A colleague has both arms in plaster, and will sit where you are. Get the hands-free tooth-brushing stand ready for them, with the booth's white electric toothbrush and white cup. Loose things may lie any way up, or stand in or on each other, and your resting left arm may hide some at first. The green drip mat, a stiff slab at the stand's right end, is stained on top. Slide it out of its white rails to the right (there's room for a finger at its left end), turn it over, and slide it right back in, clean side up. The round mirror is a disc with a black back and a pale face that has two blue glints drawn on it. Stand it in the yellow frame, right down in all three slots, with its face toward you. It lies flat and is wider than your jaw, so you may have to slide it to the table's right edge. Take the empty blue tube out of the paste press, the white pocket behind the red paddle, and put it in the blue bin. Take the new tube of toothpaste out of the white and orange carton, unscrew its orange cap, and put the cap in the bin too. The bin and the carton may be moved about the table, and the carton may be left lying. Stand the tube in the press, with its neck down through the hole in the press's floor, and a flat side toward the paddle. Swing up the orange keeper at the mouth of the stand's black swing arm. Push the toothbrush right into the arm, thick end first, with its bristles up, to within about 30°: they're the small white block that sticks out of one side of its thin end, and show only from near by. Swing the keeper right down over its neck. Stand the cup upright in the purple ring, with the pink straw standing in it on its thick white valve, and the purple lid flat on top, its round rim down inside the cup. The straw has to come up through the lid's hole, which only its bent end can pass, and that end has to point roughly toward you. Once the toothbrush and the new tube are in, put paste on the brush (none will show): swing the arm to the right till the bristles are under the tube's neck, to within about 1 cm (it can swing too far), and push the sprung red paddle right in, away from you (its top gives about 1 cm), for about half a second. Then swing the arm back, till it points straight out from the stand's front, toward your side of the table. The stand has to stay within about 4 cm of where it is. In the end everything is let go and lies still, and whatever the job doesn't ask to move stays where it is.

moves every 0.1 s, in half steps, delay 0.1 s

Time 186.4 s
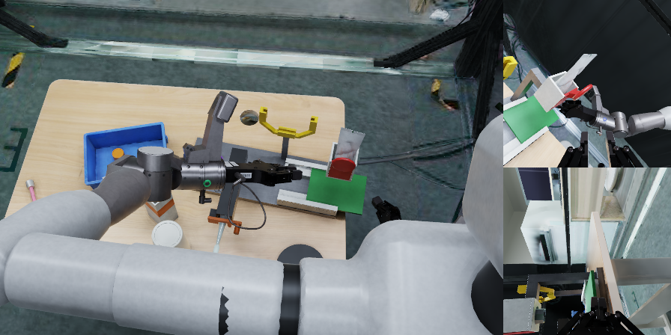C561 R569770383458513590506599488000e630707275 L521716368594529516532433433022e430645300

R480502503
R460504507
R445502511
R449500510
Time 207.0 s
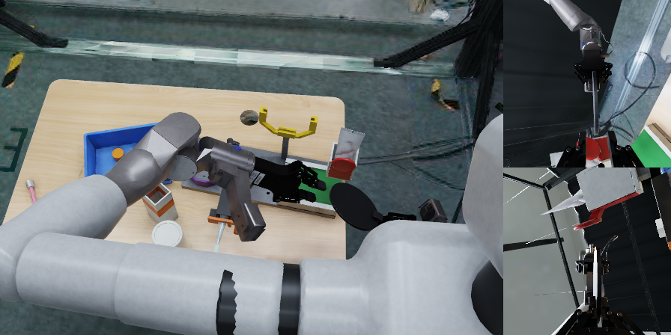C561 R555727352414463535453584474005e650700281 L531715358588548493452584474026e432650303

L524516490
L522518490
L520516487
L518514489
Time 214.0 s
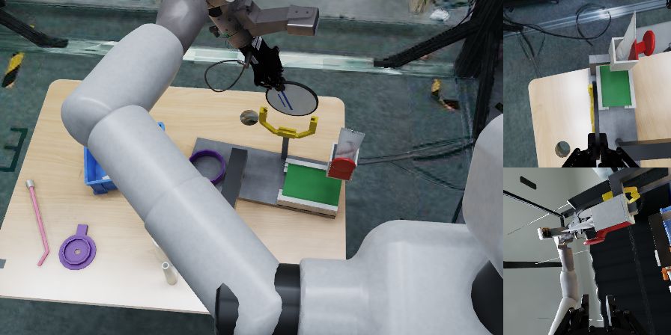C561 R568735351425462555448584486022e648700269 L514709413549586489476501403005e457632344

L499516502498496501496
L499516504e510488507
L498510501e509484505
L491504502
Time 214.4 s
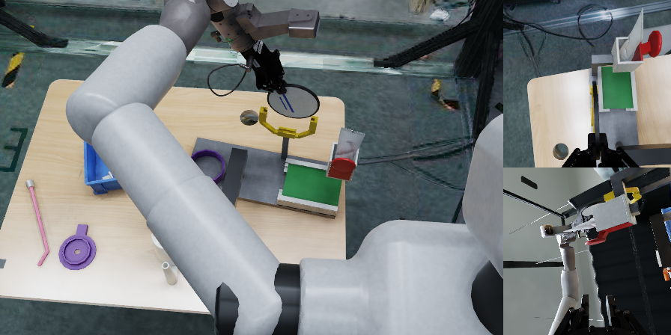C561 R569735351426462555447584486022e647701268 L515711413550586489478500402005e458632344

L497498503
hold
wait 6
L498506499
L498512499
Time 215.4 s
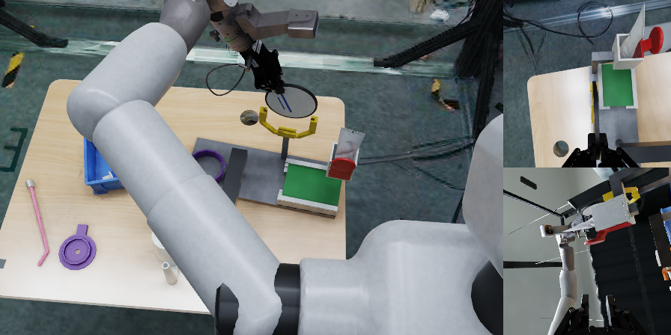C561 R568735351425462555448584486022e647701268 L514712414549586489478500402005e458631345

L498516501498500501496
L498518501
L498522499
L499528498e512500508
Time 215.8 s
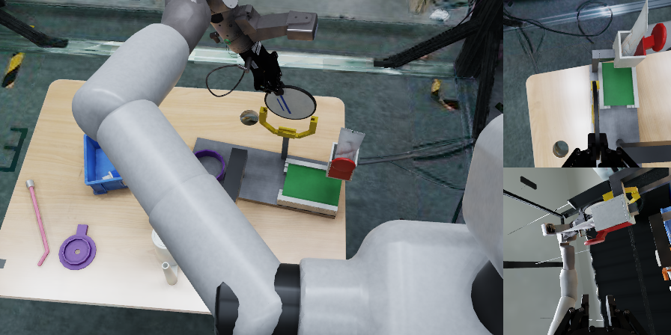C561 R568735351425462555448584486022e647701268 L514714414549587489478499402005e460632346

L499532498e514500508
L496532499
L501536498
L496536499
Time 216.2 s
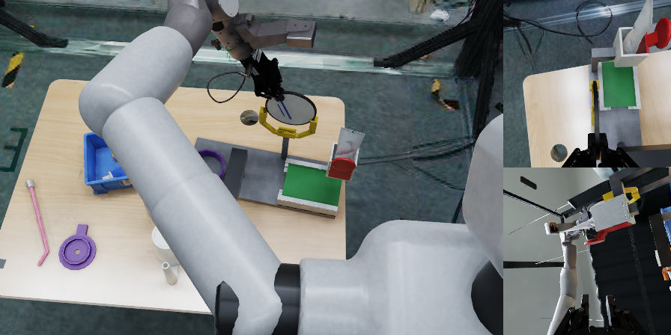C561 R568735351425462555448584486022e647701268 L515719414550586488477499403005e461633347

L494530500
L494536498
L494542498
L494548498
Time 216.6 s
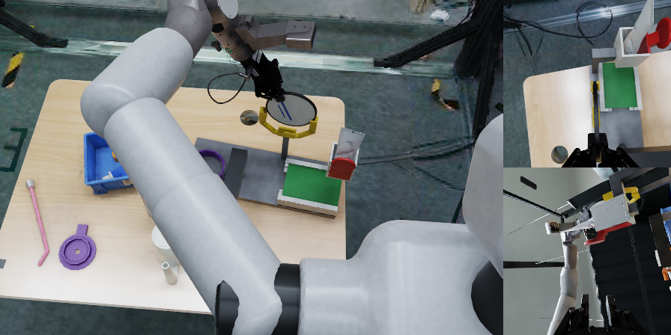C561 R568735351425462555448584486022e647701268 L515719414550586488477500403005e461633347

L494552498e519514512
L494558498e521516515
L494564500498500508496
L494566500496500507496
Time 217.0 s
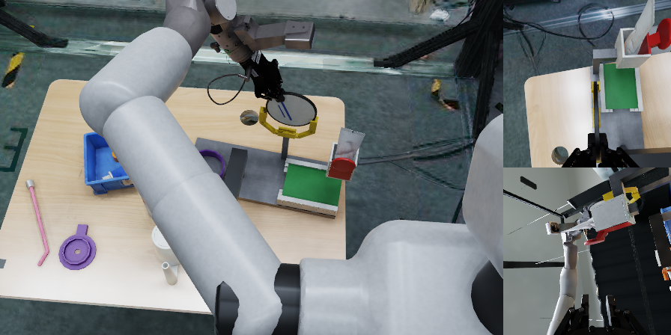C561 R568735351425462555448584486022e647701268 L515719414551585489478501402005e461632347

L494566500496498505496
L494564498498498506496
L494566498498498506496
L494566498498500506496
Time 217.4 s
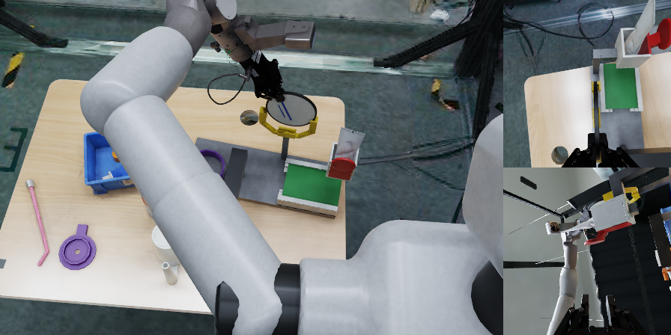C561 R568735351425462555448584486022e647701268 L515719414551585489478500402006e462632347

L494566498498500506496
L494566498498500506496
L494564498496500505496
L494566498496500507496
L494564498498498508496
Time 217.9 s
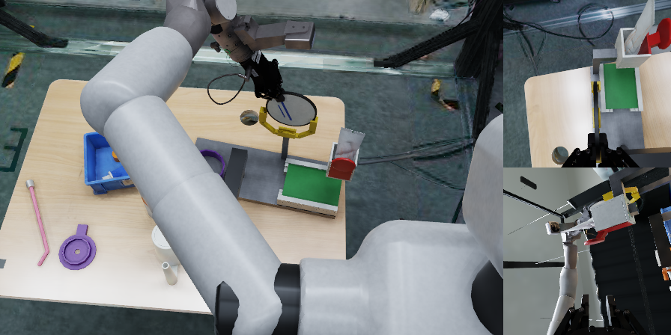C561 R568735351425462555448584486022e647701268 L515719414551585489478501403006e462632347

L494564498498498506496
L494564498498500506496
L494566498496500505496
L494564498496500505496
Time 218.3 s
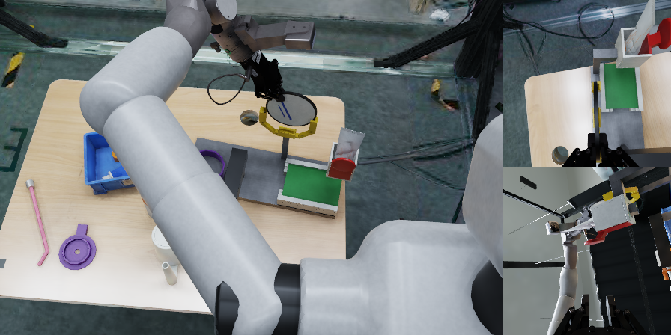C561 R568735351425462555448584486022e647701268 L515719414551585489478501402006e462632347

L500500500500500500496
hold
L498494499
L498494499
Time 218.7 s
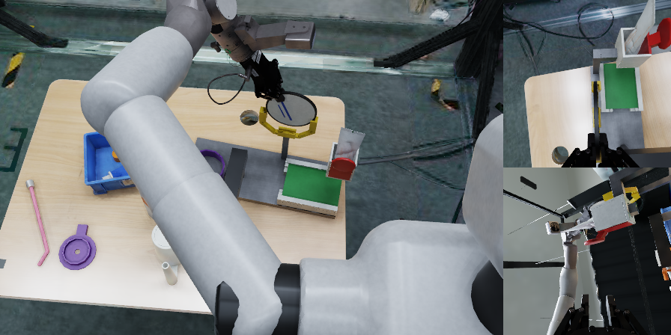C561 R568735351425462555448584486022e647701268 L515719414551585489478500403006e462632347

L499496502
hold
L499486502
L499474502
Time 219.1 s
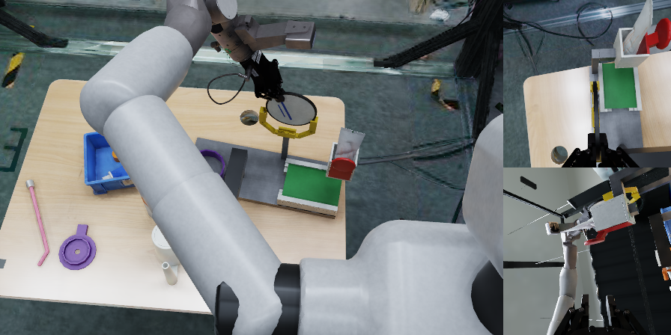C561 R568735351425463555448584486022e647701268 L515718414551585488478500403005e461631347

L501468502
L501468502
L502480501
L502490501
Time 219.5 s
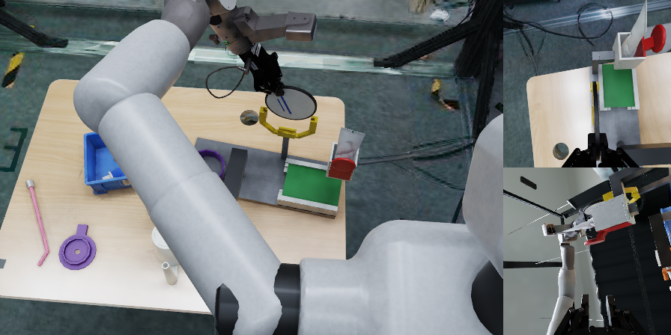C561 R568735351425463555448584486022e647701268 L514714414550586489478500402005e461629346

L504496501
L504496501
L504498501
L504498499
L504498499
L504498501
L502498501
L504498501
L504498499
L504498499
L504498501
L502496501
L502498501
L504498501
L504498501
L501500498499500502496
L499502496496500505496
L501510496
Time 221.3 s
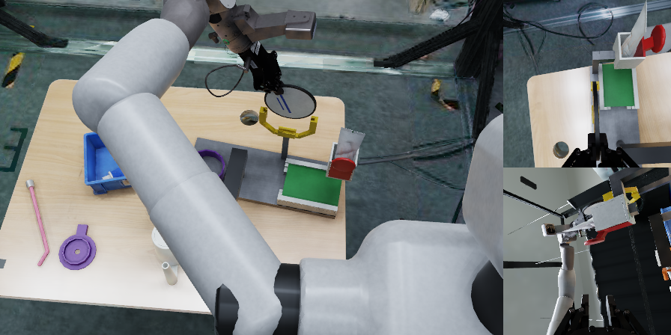C561 R568735351425463555448584486022e647701268 L514713414550586489478499402005e461629346

L501522498
L497532497
L497534497
L499534498
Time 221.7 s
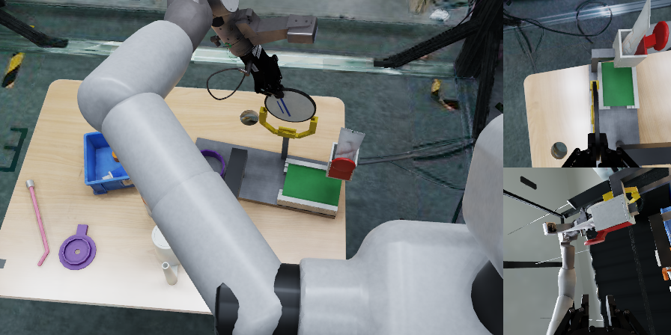C561 R568735351425463555448584486022e647701268 L514716414549586488478499402005e462630347

L501534498
L496524499
L498518499
L500518500
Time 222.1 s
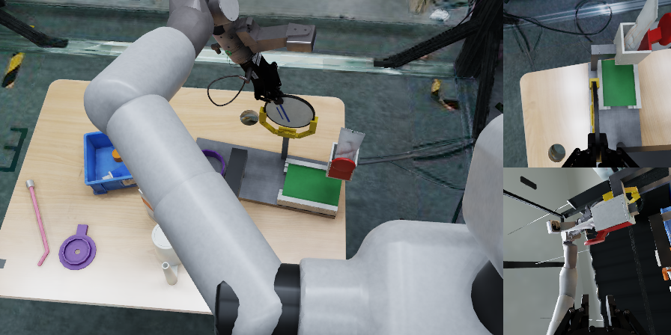C561 R568735351425463555448584486022e647701268 L514721414549586488478498402005e463632348

L501520498
L498518499
L498518499
L500518500
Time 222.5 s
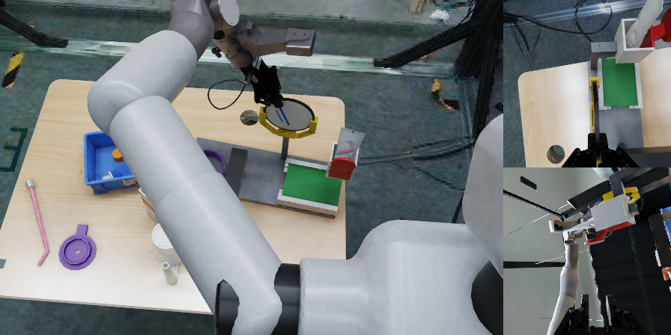C561 R568735351425463555448584486022e647701268 L514724414549586488478498402005e463634348

L500514500
L500508500
L500504500
hold
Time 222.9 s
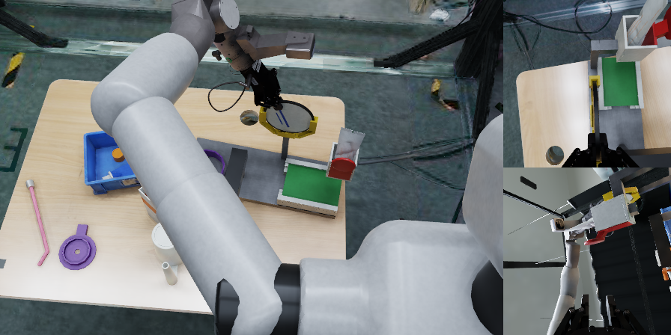C561 R568735351425463555448584486022e647701268 L514726414549587488478498402005e464635349

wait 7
L500500500502500501514
L500500500502500501508
hold
hold
hold
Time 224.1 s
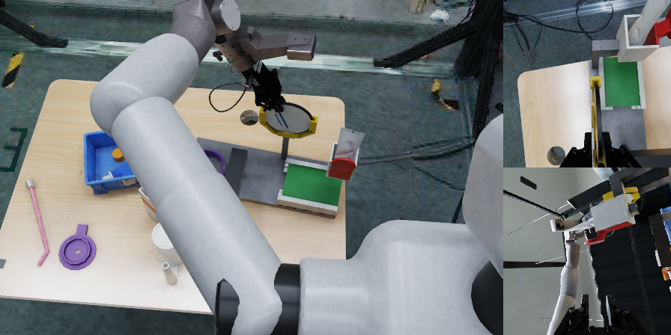C561 R568735351425463555448584486022e647701268 L515726414548587488478499402013e464635348

hold
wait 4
L489484501498500499512
L480466504498500499512
L457452498499492502515
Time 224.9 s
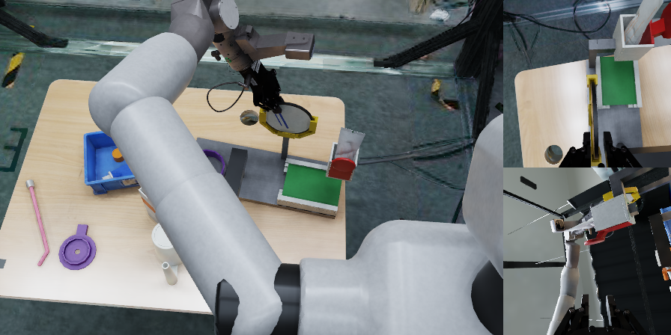C561 R568735351425463555448584486022e647701268 L513725413548587487478498403019e462634347

L442446483497484503509
L442478462494478505506
L456510451494478507500
L464524446492480506500
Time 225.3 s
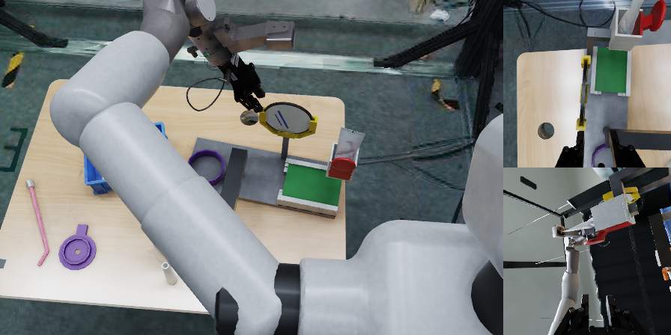C561 R568735351425463555448584486022e647701268 L503718410547588490488495401031e455629342

L466522446492478506500
L462522445492476506500
L465522448492480506500
L465522450492478506500e459520448
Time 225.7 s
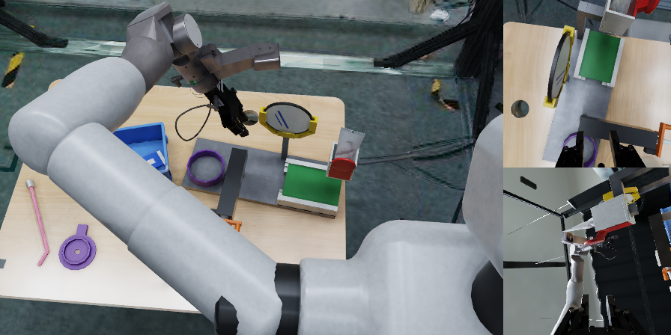C561 R568735351425463555448584486022e647701268 L494724398543590492507488401032e444628331

L463522447492474506500e457524441
L475516457495478503500
L477516458494478505500
L471518452494472507500
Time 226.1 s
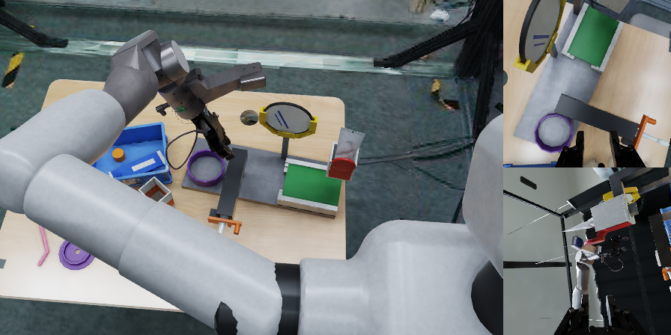C561 R568735351425463555448584486022e647701268 L487728388540591494523484404032e438631322

L478514462494480505500
L478516460494478505505
L470520454495470509505e478522441
L480516463496480505500e483520458
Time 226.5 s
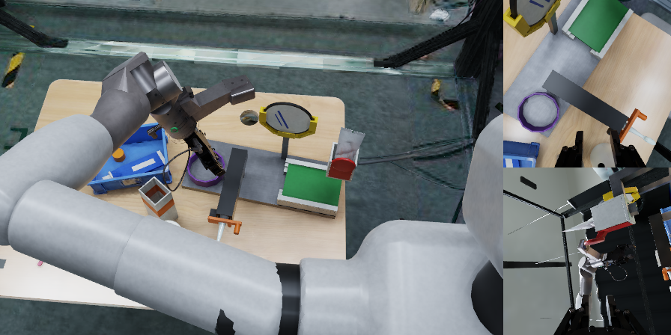C561 R568735351425463555448584486022e647701268 L480732379535594497543481412035e433633312

L486510469497480503500
L477514464495470509500
L471520452495464511500
L475518451495466509500
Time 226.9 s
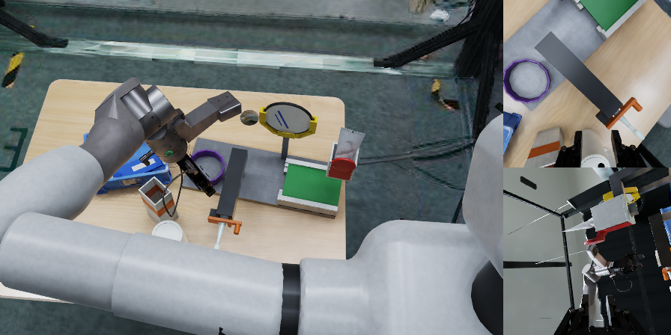C561 R568735351425463555448584486022e647701268 L476736371530595499558481421036e430635303

L475518451495466509500
L474518453495466509500
L475518451493466508500
L473520450493466510500
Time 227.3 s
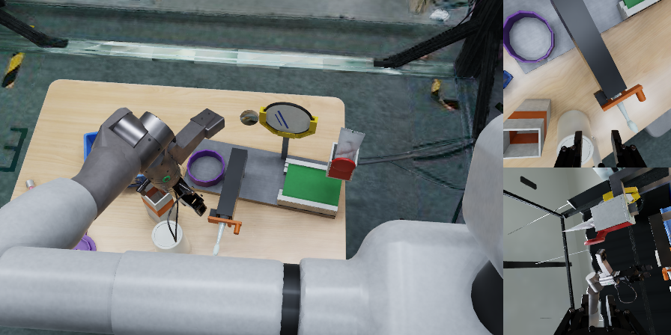C561 R568735351425463555448584486022e647701268 L469740360522597503580484442036e428638292

L473522450495466511500
L475522451495466511500
L476520449493466510500
L476520453495466511500
